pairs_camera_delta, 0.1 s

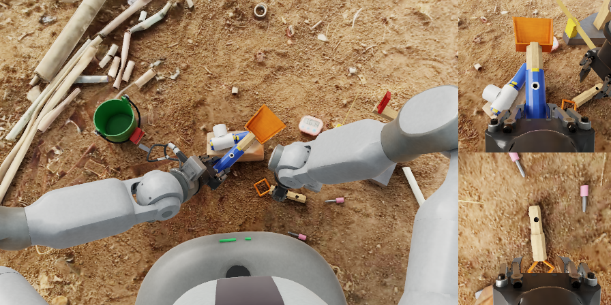R 151 105 1169, 0 26 97, -38 89 -24, 55. L -12 31 1074, 45 -20 87, 68 70 -19, 32. Camera 1255, 0 -26 -97

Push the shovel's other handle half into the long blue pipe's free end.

R: position x=+5 y=+3 z=+7 rotation rx=-0.4 ry=-0.1 rz=-4.1 grip=+1 | L: rotation rx=+0.1 ry=+0.1 rz=+0.0 grip=-32
